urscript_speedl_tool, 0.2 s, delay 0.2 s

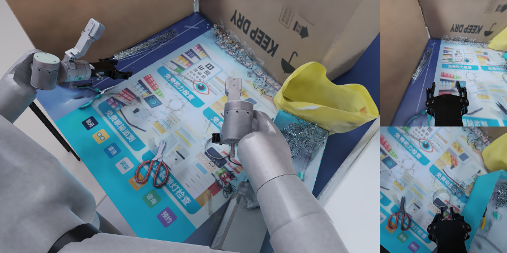R 107 707 385, 3 94 34, 100 0 -8, 22. L -232 664 642, 57 56 60, 73 0 -69, 70. Camera 806, 0 85 53, 100 0 0

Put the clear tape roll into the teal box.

speedl(in_tool([-0.005, -0.064, 0.078, 0.04, -0.01, -0.12]), a=5) # right
rq_move(174) # right
speedl(in_tool([0.000, 0.000, 0.000, 0.00, 0.00, 0.00]), a=5) # left
rq_move(0) # left
